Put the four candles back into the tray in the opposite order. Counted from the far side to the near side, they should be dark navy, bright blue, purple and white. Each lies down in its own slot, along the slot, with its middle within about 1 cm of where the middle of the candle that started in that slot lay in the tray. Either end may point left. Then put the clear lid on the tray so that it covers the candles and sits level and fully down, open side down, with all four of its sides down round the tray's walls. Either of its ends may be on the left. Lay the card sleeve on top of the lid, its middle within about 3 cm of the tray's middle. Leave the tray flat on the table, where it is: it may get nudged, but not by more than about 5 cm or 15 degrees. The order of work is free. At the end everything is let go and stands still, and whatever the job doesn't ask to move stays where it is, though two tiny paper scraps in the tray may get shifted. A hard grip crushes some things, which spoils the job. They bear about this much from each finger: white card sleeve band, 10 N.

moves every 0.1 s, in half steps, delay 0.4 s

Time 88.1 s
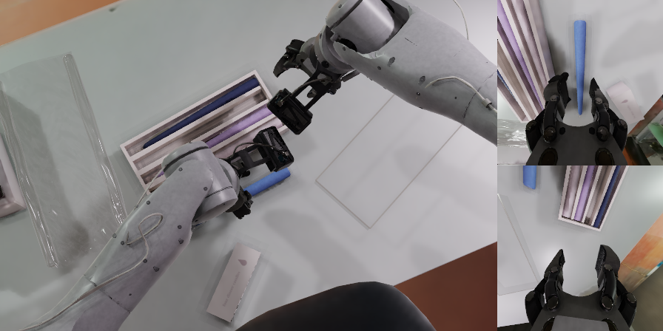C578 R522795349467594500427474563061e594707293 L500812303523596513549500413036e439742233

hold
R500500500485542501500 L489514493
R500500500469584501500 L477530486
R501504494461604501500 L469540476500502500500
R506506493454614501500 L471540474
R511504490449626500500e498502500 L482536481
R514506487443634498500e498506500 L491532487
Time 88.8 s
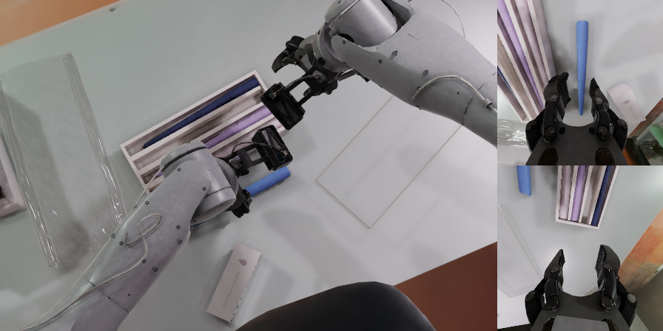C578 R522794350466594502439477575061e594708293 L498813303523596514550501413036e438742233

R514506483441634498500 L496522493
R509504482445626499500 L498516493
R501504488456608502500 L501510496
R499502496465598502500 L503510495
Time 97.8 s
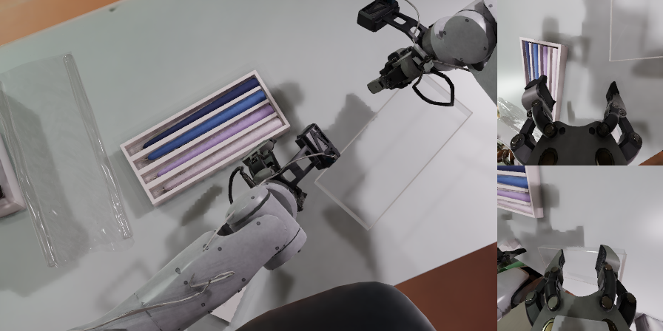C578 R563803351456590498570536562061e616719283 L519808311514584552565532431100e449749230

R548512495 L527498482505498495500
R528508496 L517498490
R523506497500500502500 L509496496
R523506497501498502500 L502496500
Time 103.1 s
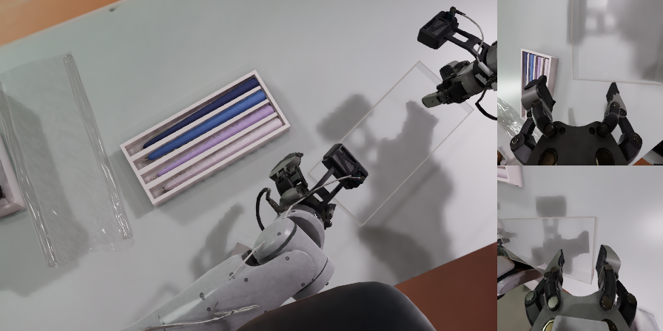C578 R583805346452588501566536565062e627720275 L527806307518578560567535435101e451752226

R427498488503502505500e492518500 L437492513504506499500e457494473
R425498488503502503500e490520500 L437496511505504497500
R421498487501502504500 L436498509502506499500
R423498485501500504500 L436498509502504500500
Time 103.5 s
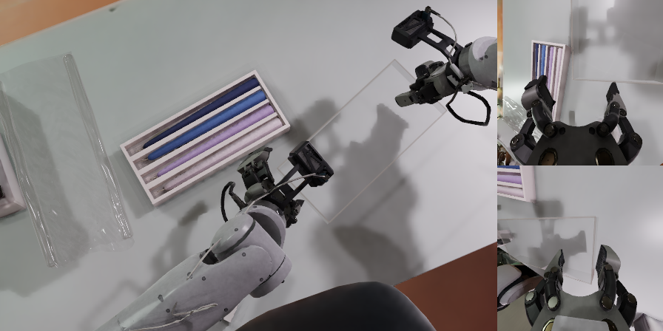C578 R571804346451587504569536563062e627720274 L514805310520577561564537432101e439750223

R427498488501502504500 L437492513504506499500
R423498487501504504500 L435492513504508499500
R425498486 L437494513504504499500
R427496486501500504500 L437494511504504499500
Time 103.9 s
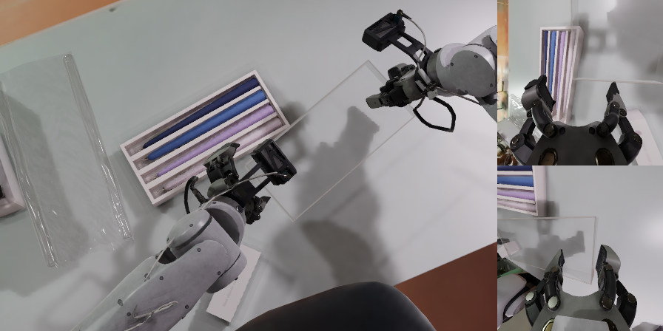C578 R559803346451587508571534561062e625722275 L500805311522576561561538431101e430747218

R423496487501502504500 L433496512504506499500
R425496486501502504500 L435496513502506500500
R423498485501502502500 L435496513502506500500e478488482
R423498487501502502500 L433494514504506499500e478488480
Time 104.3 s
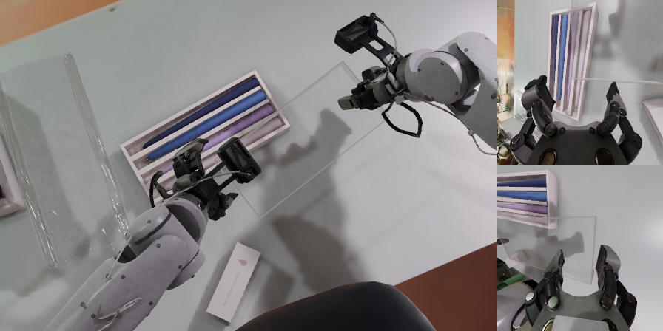C578 R547803345451586512573534559062e622724277 L487805313525574562558540429101e422743215

R424496483501502504500e468526505 L436498511
R423496485501502504500e466528504 L436500509502504500500
R421498485501502504500 L434498510502508500500
R426498484501502504500 L437496513504506499500
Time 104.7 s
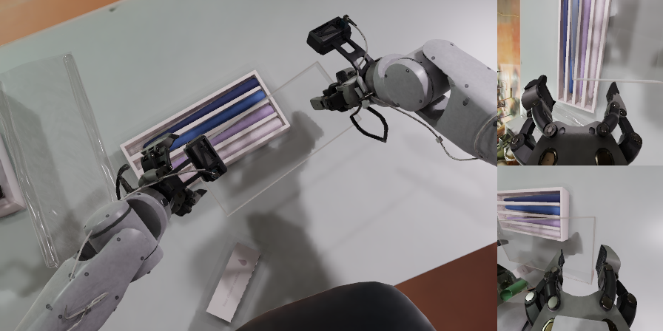C578 R535803345451586515576533556062e617727279 L474804316528573562554541427101e416740211

R435496486 L448494512
R444498486501500502500 L457496508502504499500
R451498488501502502500 L465494510
R458496488 L473494508502502500500
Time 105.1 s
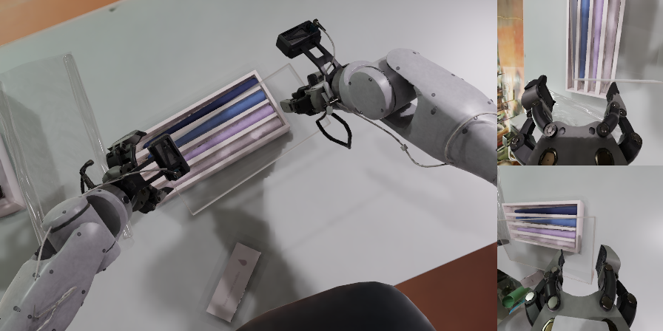C578 R523803344451585519578533553062e610731280 L460805317530573562551543425101e412736209

R470498488 L486494505
R473498491 L493494504
R475496492 L493494504503504497500
R473496491501500502500 L491494504
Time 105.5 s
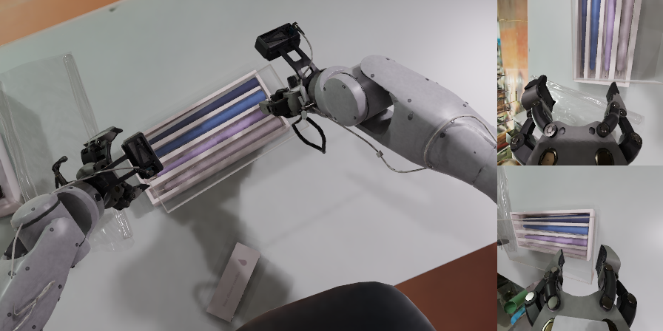C578 R514803343451585521579533551062e605733281 L451805318531572562549544425101e410733208

R475496492 L493496504
R476498490 L493498504
R476498490 L493496504
R476498490 L495494503500504498500
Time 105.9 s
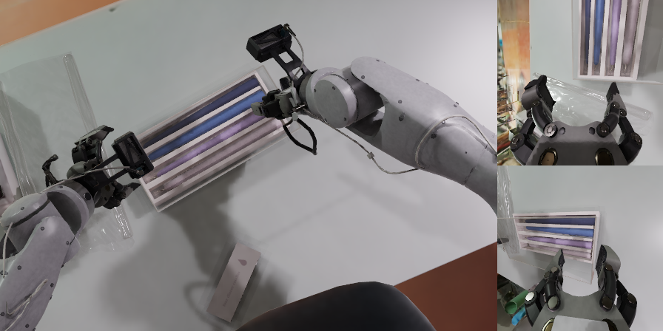C578 R511803343451585522580533551062e603733282 L448804319531572562548545425101e409733208

R482496491 L500494502
R485496492 L503496503
R489496493 L508498500
R489496493 L508498500
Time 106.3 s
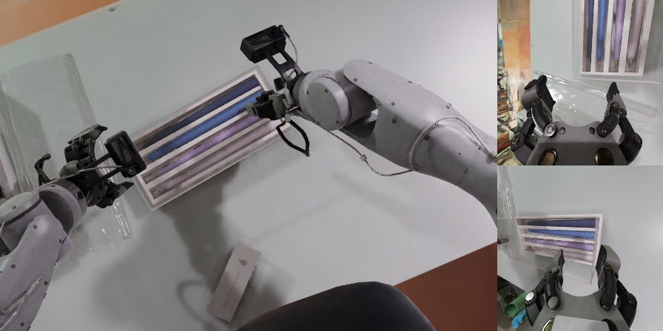C578 R509803342451584523580532551062e601734282 L445804319531572562548545424101e409732208

R489498493 L510496500
R489498493 L510496500
R489496493 L510496500
R489496493 L510496500
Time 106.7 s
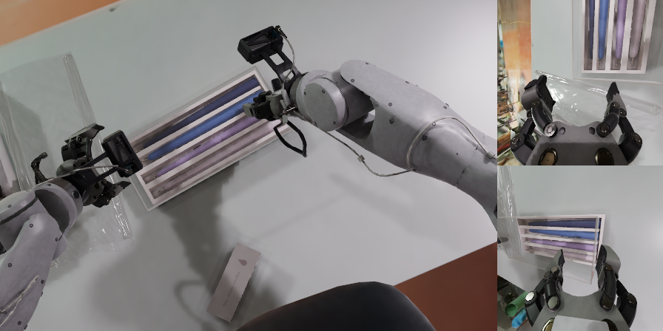C578 R508803342451584523580532551062e600734282 L444804320532572562547545424101e409732208

R494504492 L512508503
R496512491500500502500 L514520503
R496518491 L514522501
R496520491 L515518499
R494512499 L513510507
R494506507 L513506514
R495500511 L516500518
R495496511 L516496518
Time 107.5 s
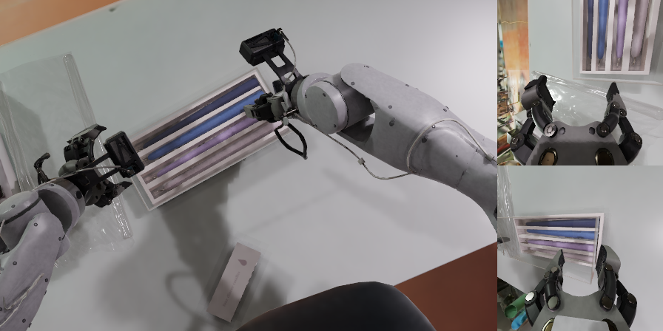C578 R509805342451584523580533550062e600734282 L444807320532572562547545424101e410733209

R493502511497498503500 L515498516498502500500
R492508508494498507500 L513498514496502501500
R492512506492498506500 L512500511496500501500
R493514504493498504500 L512502511496500501500
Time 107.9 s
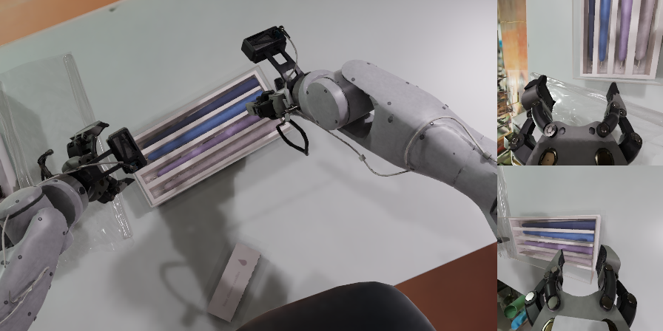C578 R510807344451584523580532550062e599735282 L445809322532572562547545424101e412734211

R491510502492498500500 L512506509493502496500
R491506502490498498500 L510508509491502494500
R487504503492498498500 L508510508494500492500
R487508501492500498500 L507512506494500492500
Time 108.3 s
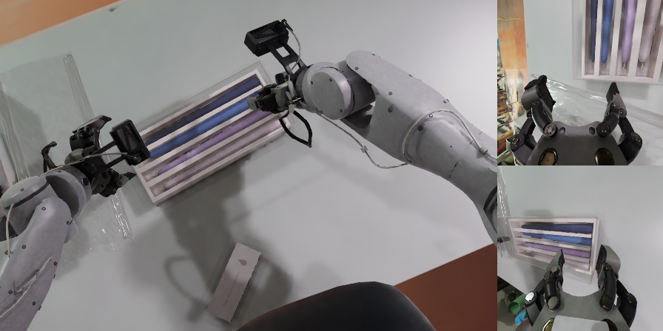C578 R510810347449584520579536550062e597735283 L445810325530574560546544423101e413734215

R488504497 L507508504495500495500
R489504495 L507506504
R489506495498498501500 L510508500499502498500
R489508493 L510512500
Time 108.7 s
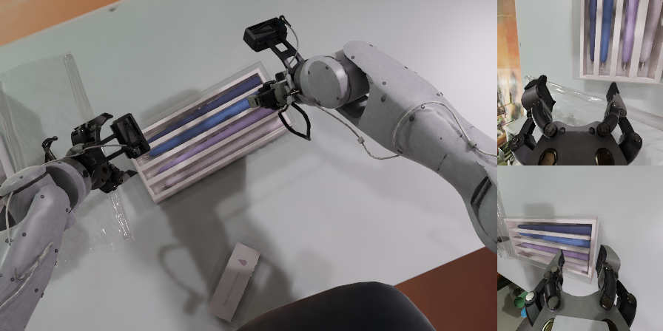C578 R510812348451586515580537547062e592735284 L446812326532577555547538420101e415734218

R489508493496498499500 L508510500499502496500
R489508493 L508508500
R487508495 L508508502
R489504495 L510504502
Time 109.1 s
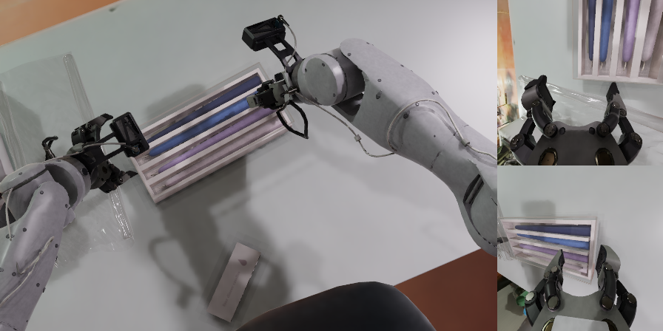C578 R510814348452587513580537547062e590735284 L445814326533578554548536420101e417735220

R491500496 L510500502
R491498494 L510498502
R491498494 L510498502
R491498494 L510496502
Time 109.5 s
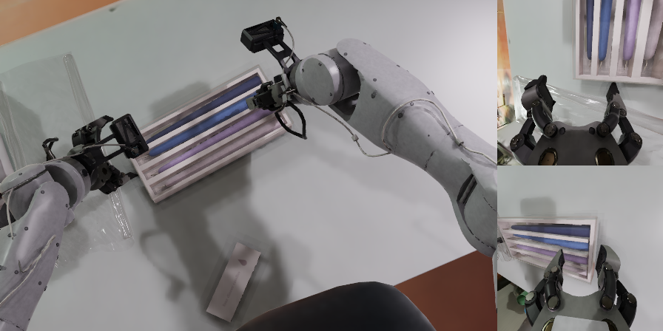C578 R510816348453587512581537546062e588735284 L445817325533578553548535419101e417735220

R491498494 L510496502
R491498494 L510496502
R491498494 L510496502
R494500501 L502496499
R497502505 L495494495
R504494507 L488488491
R512482509 L482484487
R514454510 L494456484
R510430509 L510432478
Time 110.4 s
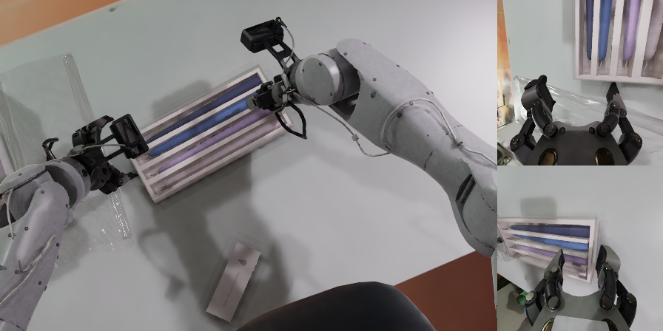C578 R510816348453587512580537547062e588735284 L445816325534577553548535419101e417735220

R517428508 L533446465496494499464
R529440509 L543478451492490498464
R537448509 L554494441491490496476
R523466508 L530496462497494497494
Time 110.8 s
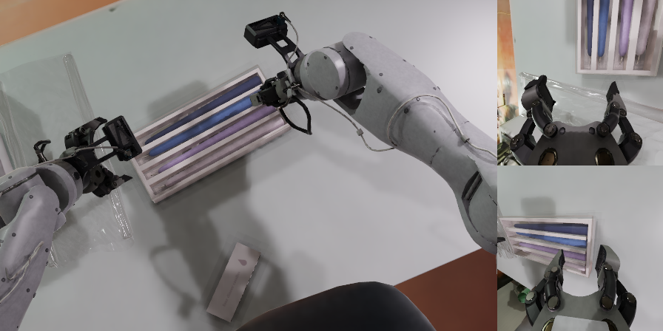C578 R511811348453587511580538546061e590733285 L444810323534577553548535419101e414733216

R529472507 L532498463495492497500
R540472504 L537502451490484498500
R551466508e542494490 L554502441489486495500
R533476508e527500490 L535504459493492496500
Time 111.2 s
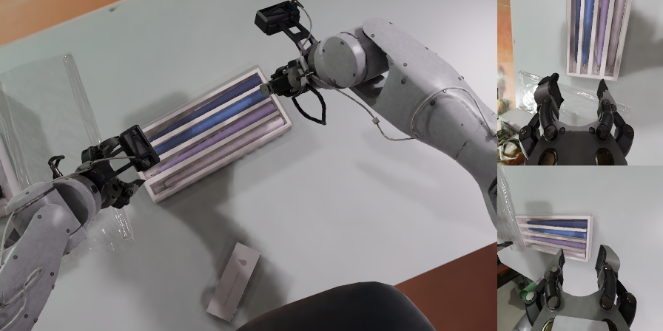C578 R516800350452587511580538547061e598729285 L453804315532579552553531421066e410733209

R528482505 L532502461492490498500e509518480
R531482499 L539502452488484497500e512524476
R540476506 L557502444487484493500
R528484505 L538502464493490496500
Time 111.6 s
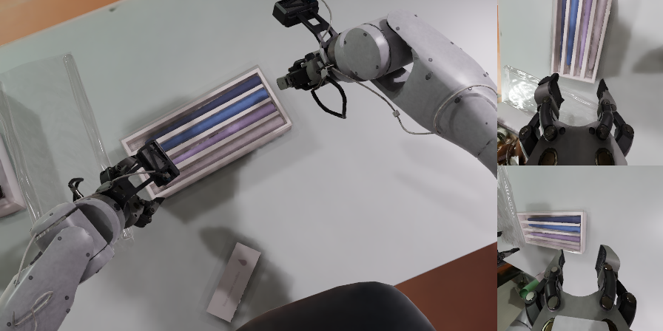C578 R523795350452587512580538547061e604728285 L460804306528581551561525425066e410735205

R511492505 L538502462493492496500
L543502451490486498500
L556502442489484495500
L541504461493492496500
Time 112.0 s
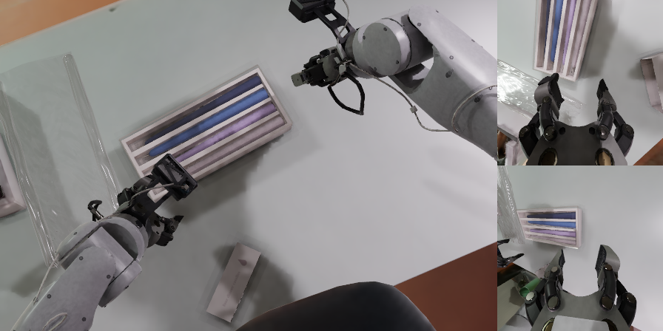C578 R529791351452587511580538547061e608727283 L468804297524584548569519431066e412738201

L539504460493492496500
L541504452490484498500
L557502442487486495500
L541502461491492496500
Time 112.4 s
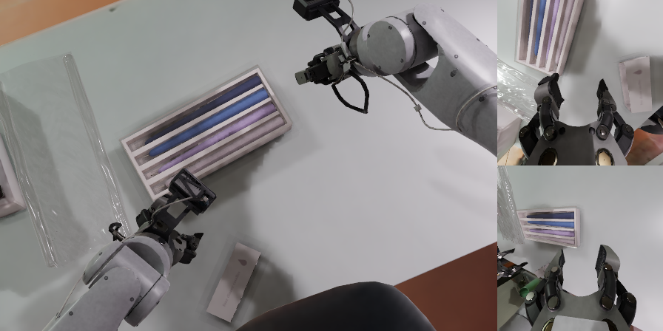C578 R530791351452587512580538547061e609726283 L476804289521587545576514437066e414741199

L538502462493492496500e521520489
L538504456492488498500
L544502455491488496500
L536504463493490496500
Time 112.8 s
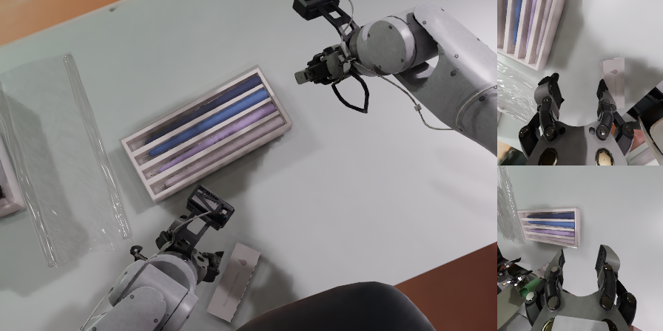C578 R530791351452587512580538547061e609726283 L484804280519589542583509444066e417745198

L522502477497496497500
L517506480496496499500
L515510481494494499500e500498510
L519510480494496499500e497496512
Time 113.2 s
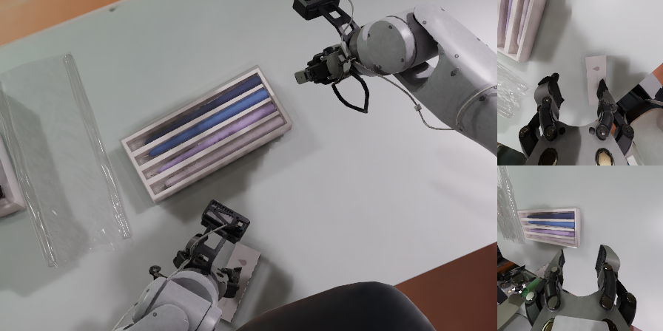C578 R530791351452587512580538547061e609726283 L491804273517591539587505451066e421749197

L509508490
L506506491498498500500
L507506489498496500500
L509508488496496499500
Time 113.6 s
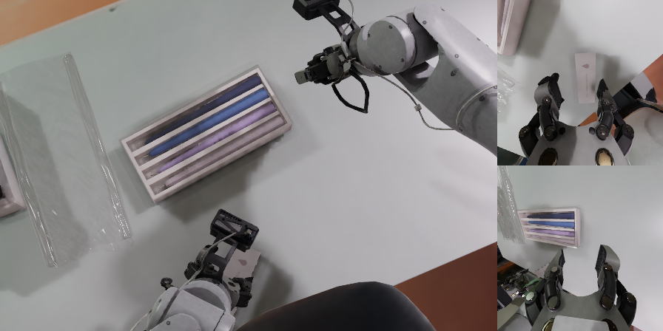C578 R530791351452587512580538547061e609726283 L495805269517592536589502455066e423750197

L512508486e498496510
L506506491498498500500e493492513
L499504498
L498504500
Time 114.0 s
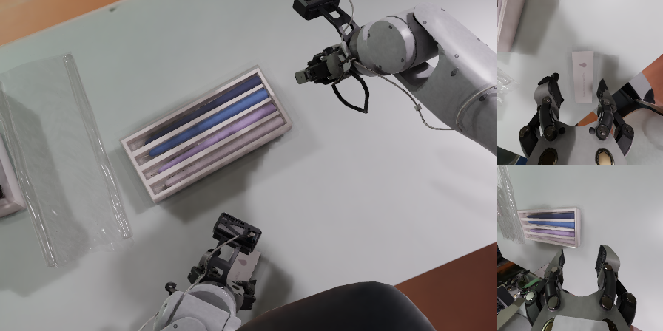C578 R530791351452587512580538547061e609726283 L496806267516592536590501457066e423750198

L498504500
L496502499
hold
hold
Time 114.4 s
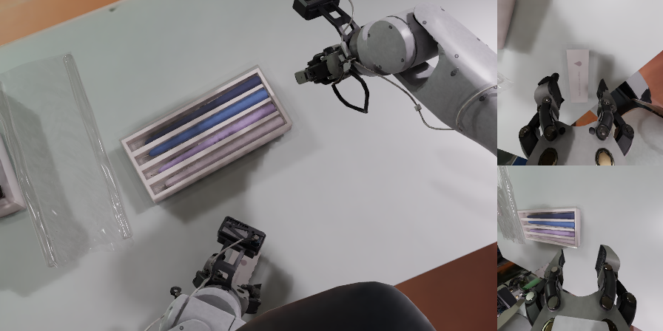C578 R530791351452587512580538547061e609726283 L498806266516592535591500458066e423749199

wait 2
L498520500
L496534499500498500500
L496540493
L498526493
L501520494
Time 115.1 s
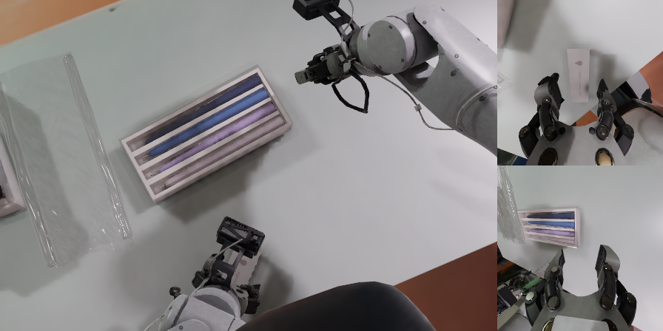C578 R530791351452587512580538547061e609726283 L497807266516592535591501458066e423749199

L503520497
L503520497
L501516496
L503512497
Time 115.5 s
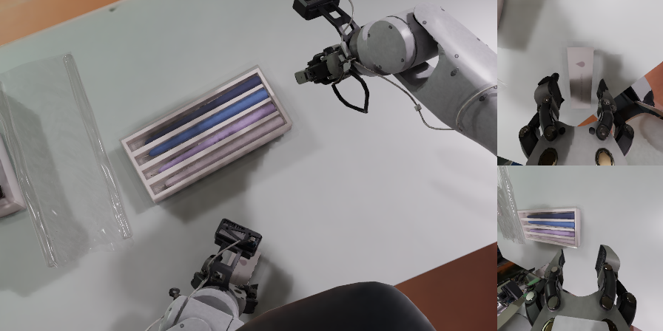C578 R530791351452587512580538547061e609726283 L497813266515592535591501459066e423750198

L503514497
L503514497
L503514497
L503508497498500500495
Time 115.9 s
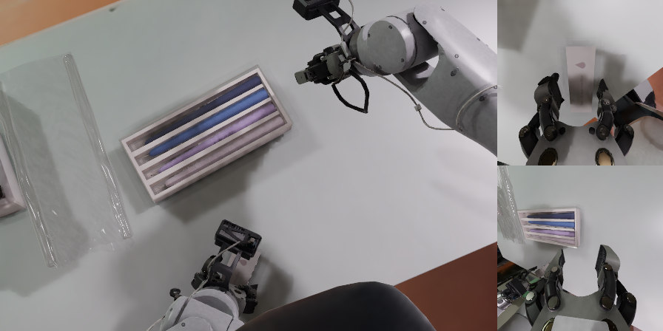C578 R530791351452587512580538547061e609726283 L496816266515592535591501459066e424750197

L503504497498500500495
L503502497500500500495
L503502497500500500495
L503502497499500498495
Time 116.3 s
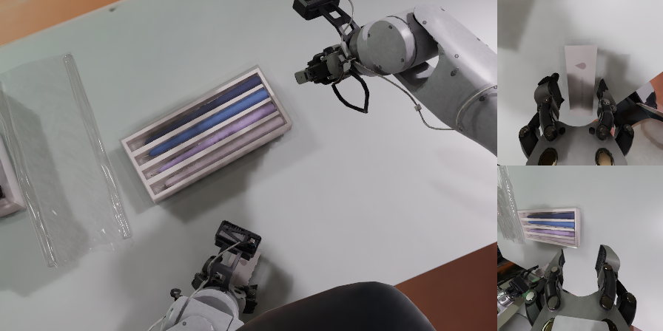C578 R530791351452587512580538547061e609726283 L496818266515592535591501459065e424751197

L502500499499500498495
L500500500500500500495
L500500500500500500495
L500500498500500500495
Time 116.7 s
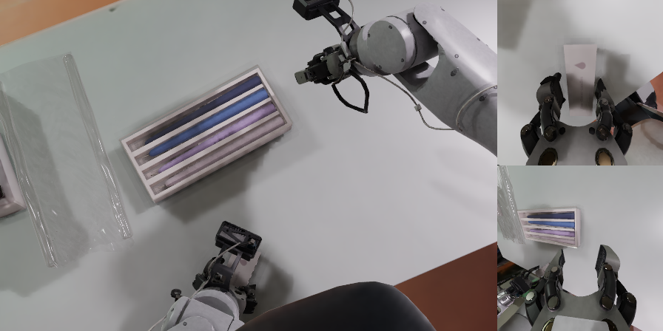C578 R530791351452587512580538547061e609726283 L497818266515592535591500459058e424751197

L500500498500500500495
L500500500500500500495
hold
hold
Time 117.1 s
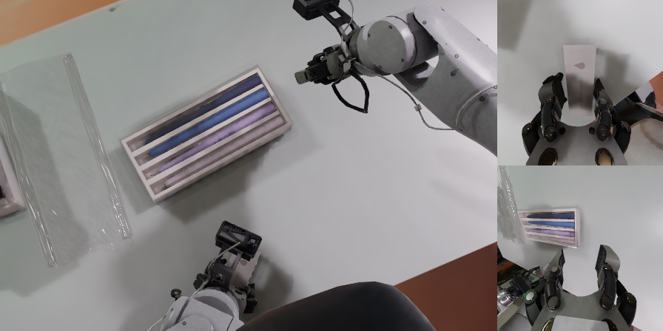C578 R530791351452587512580538547061e609726283 L497818266515592535591500459052e424751196

hold
hold
hold
hold
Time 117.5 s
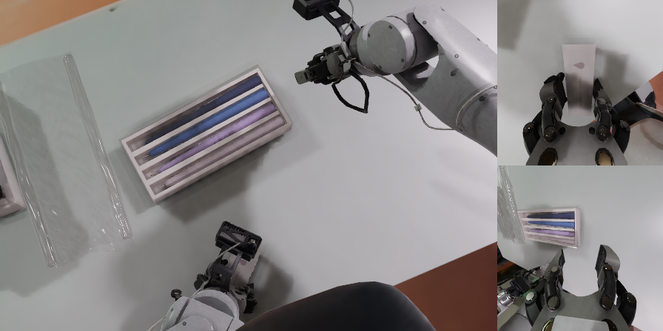C578 R530791351452587512580538547061e609726283 L497818266515592535591500459048e424751197

hold
L500476500
L500452500
L501422506
L498406508
L494410542
L488424573
L485454587e496476565
L484482583e498476559
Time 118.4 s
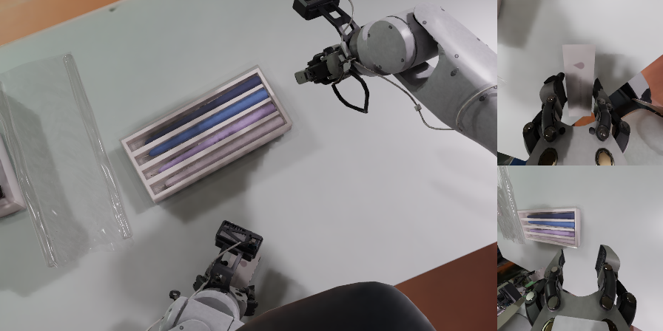C578 R530791351452587512580538547061e609726283 L497808264515593533591500459048e423749199

L483496578
L490498549
L490496551
L489498563e504478544
